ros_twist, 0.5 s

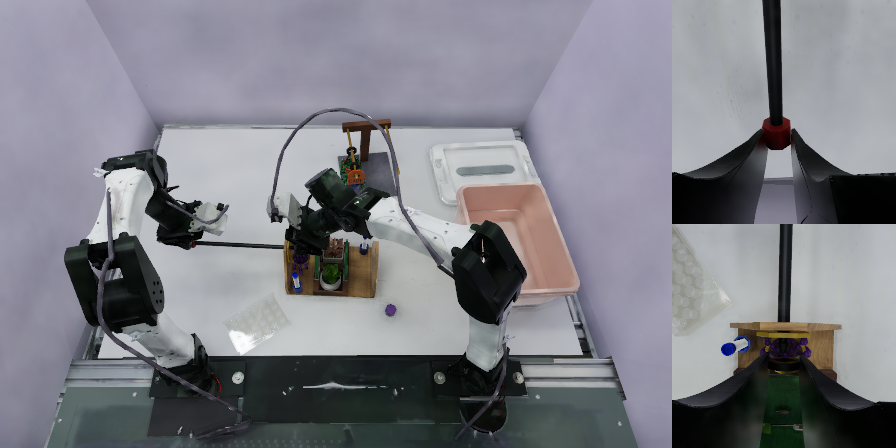R 267 88 127, 3 72 -69, 100 -4 0, 26. L 280 340 124, -3 -34 -94, -100 6 1, 22. Camera -174 6 948, 52 0 -86, 0 -100 0

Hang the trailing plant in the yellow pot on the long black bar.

right_twist: {linear: {x: 0.000, y: 0.000, z: 0.002}, angular: {x: 0.00, y: 0.00, z: 0.00}}
right_gripper: {position: 0.000}
left_twist: {linear: {x: -0.002, y: -0.015, z: 0.000}, angular: {x: 0.00, y: 0.00, z: 0.02}}
left_gripper: {position: 0.000}
